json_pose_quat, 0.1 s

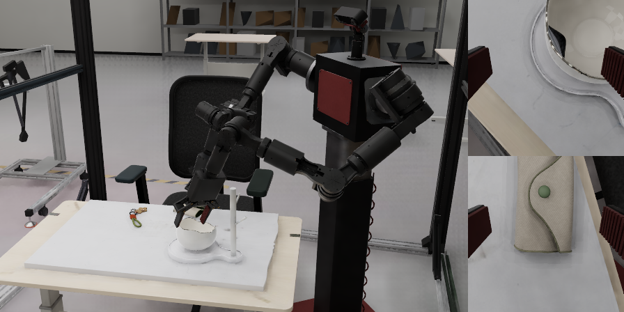R 532 -130 55, 23 -24 -94, -73 -68 -1, 86. L 638 203 134, 24 -37 -90, -96 -24 -16, 86. Camera 1018 1681 920, -32 -88 -34, -94 34 0
{"right": {"position": [0.532, -0.130, 0.055], "rotation": [0.062, 0.903, -0.396, 0.156], "gripper": 0.086}, "left": {"position": [0.638, 0.203, 0.134], "rotation": [0.069, 0.756, -0.614, 0.216], "gripper": 0.086}}

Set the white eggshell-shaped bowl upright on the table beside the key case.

{"right": {"position": [0.534, -0.134, 0.053], "rotation": [0.065, 0.903, -0.394, 0.155]}, "left": {"position": [0.626, 0.163, 0.129], "rotation": [0.074, 0.724, -0.647, 0.227]}}
